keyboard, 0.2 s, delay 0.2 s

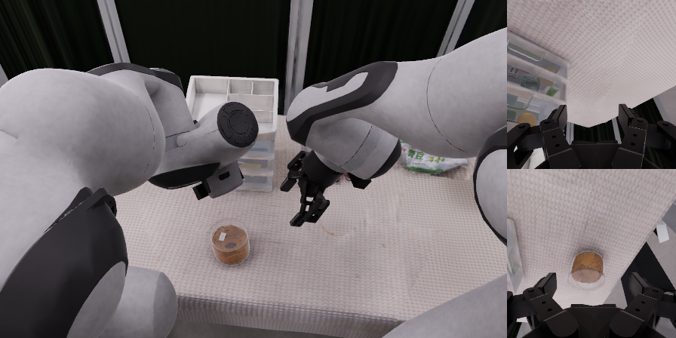R 83 751 531, -45 88 -11, 18 -3 -98, 85. L -140 710 605, -37 81 45, -82 -6 -57, 61. Camera 911, 1 77 64, 100 -1 0

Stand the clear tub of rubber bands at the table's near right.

R> a19 f11 w2 q1 j2 L> a7 f17 w6 i1 e8 x13
